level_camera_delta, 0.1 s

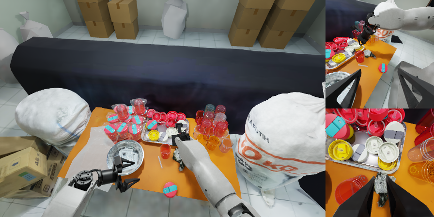R 100 867 482, -3 88 48, 100 -1 8, 28. L -134 708 229, 88 38 30, 39 -19 -90, 89. Base. Camera 999, 0 75 66, 100 0 0

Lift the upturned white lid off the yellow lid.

R500500500500500500501 L500500500 B510499502
